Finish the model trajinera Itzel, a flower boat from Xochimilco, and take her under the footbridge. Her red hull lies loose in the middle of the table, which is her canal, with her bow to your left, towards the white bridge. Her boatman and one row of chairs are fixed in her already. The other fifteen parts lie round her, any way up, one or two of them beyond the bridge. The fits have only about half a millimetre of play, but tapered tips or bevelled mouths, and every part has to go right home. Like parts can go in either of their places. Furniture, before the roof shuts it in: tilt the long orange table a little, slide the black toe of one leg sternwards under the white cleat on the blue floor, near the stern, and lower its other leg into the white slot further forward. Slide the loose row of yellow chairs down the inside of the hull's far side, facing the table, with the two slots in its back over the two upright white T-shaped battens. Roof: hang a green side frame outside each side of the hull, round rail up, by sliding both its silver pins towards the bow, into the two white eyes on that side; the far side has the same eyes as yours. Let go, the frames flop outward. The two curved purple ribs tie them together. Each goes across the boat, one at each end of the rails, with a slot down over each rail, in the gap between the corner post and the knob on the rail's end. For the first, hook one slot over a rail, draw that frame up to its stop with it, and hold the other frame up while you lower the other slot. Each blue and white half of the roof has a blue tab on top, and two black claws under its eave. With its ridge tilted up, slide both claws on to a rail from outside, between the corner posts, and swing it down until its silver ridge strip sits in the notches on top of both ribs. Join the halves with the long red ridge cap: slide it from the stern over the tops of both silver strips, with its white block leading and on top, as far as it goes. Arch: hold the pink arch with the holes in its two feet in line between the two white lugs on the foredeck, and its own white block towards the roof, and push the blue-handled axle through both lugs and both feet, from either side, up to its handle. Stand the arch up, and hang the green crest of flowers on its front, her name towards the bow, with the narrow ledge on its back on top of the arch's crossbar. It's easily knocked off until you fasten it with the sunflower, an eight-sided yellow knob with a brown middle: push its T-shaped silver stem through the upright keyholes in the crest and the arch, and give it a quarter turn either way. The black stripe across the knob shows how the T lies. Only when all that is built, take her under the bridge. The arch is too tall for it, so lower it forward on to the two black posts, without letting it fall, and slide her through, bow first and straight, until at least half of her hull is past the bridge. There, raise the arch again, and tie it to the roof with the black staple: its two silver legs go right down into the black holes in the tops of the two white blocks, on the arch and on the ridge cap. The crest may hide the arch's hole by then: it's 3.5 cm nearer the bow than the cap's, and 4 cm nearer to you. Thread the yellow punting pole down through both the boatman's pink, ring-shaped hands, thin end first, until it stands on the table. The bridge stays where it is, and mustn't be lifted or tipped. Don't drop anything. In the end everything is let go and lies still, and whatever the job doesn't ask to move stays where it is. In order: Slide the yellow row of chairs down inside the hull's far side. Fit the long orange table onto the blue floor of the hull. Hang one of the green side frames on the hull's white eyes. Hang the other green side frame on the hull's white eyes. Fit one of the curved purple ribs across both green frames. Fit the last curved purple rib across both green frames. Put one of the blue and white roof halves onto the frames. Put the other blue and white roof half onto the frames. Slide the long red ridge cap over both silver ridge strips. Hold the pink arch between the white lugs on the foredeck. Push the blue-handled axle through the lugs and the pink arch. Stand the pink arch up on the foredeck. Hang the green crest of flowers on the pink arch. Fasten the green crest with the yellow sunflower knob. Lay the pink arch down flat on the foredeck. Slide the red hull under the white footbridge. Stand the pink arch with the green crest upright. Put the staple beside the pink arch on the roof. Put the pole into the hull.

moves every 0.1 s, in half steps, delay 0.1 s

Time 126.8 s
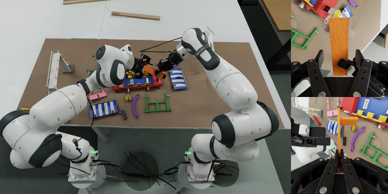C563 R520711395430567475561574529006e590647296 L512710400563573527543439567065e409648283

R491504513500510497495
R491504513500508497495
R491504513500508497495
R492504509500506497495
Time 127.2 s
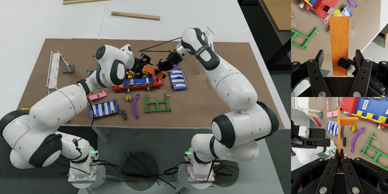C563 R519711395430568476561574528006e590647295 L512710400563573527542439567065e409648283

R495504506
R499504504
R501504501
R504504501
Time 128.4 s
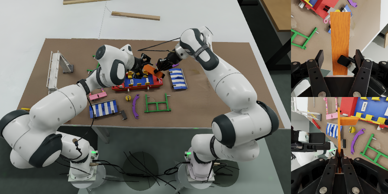C563 R518712397430568478563573526006e590647296 L512710400563573527542439567065e409648284

hold
L507508504
L516516506
L515514508
L518516510
L516516512
L515514510
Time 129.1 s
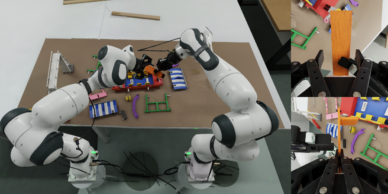C563 R518712397430568478563573526006e590647296 L514712400563573526543439567065e410648286

L515514510
L512512511
L512512511
L512510511
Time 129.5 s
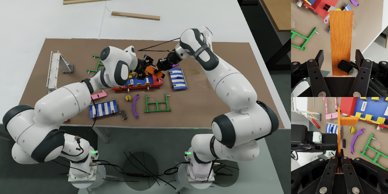C563 R518712397431568478563573526006e590647296 L516715401563573526543439567065e411647288

L512510508
L509506508
L506504505
L503500505
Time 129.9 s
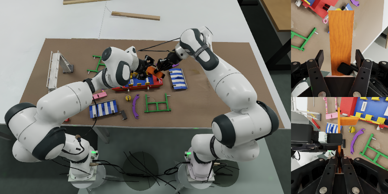C563 R518712397431568478563573527006e590647296 L517716401563573526543439567065e411647290

L502500504
L502500504
L502500504
hold
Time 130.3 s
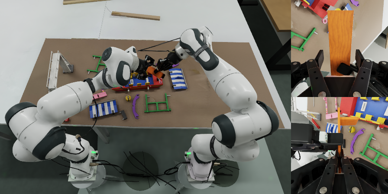C563 R518712397431568478563573527006e590647296 L518716402563573526543439567065e411647290

L500500503501500501460
L499500501501500501460
L499500501501500501460
L497500500501500501460
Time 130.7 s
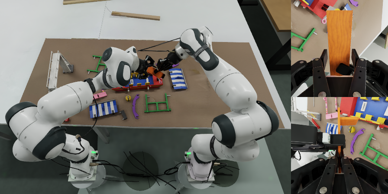C563 R518712397431568478563573527006e590647296 L518716402563573527542439567044e411647290

L497500500500500503462
L497500500500500503462
L497500500500500503462
hold
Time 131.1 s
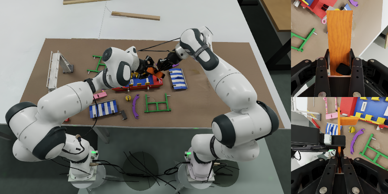C563 R518712397431568478563573527006e590647296 L518716402563573527542439567038e412647290

hold
hold
hold
hold
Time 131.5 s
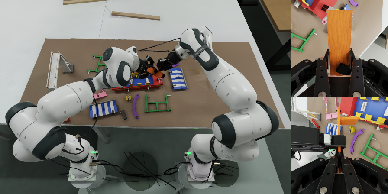C563 R518712397431568478563573527006e590647296 L518716402563573527543439566038e412647290

hold
hold
hold
R499500499500500500514
R499500499500500500514
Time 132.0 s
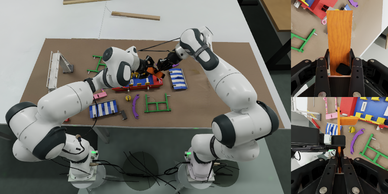C563 R519712397431568478563573527006e590647296 L518716402562573527543439566038e412647290

R499500499500500500514
R500500500500500500505
hold
L503500497
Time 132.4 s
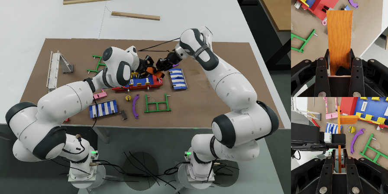C563 R518712396431568478563573527019e590647296 L517716402562573527543439567038e412647290

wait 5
R514486505
R527474508
R538462512
R543456514
R545452516
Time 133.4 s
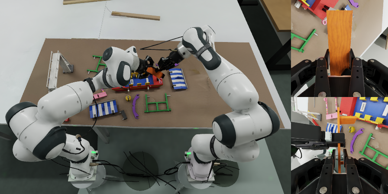C563 R522709397430568478563573527019e591647295 L517716402562574527543439567038e412647290

R545452516
R561464522501500493500
R577478528502500486500
R564488524502500486500
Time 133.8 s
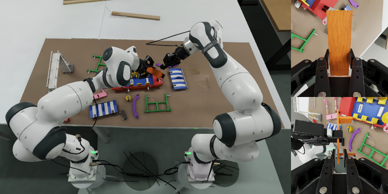C563 R529704399431570479564572528019e592647295 L518716402562573527543439567038e412647290

R565502526503498481500 L488500508494498500490
R568518528504498477500 L474500520487496502490
R577528534507498471500 L462500531480494504490
R564522533506498478500 L462500533483494504490
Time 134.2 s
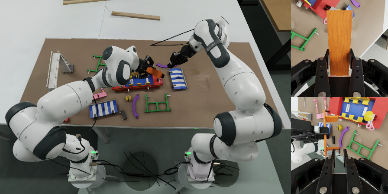C563 R540705402439577482571564529019e592647295 L516716402562575525543442569038e412647291

R566524537507498477500 L457500542479490506490
R572528542508498475500 L453502547474488509490
R579534546510496474500 L447502554469486510490
R578534550513496474500 L440508565465482515490
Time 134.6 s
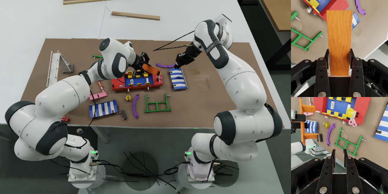C563 R551710404450585483579552531019e593647296 L509716407557580519541452577038e412647294

R577534552511496475500 L436514569464478519490
R551522542509498484500 L443528564463474524490
R528512535505498491500 L454540558463472526490
R510504528504498496500 L468556549466470529490
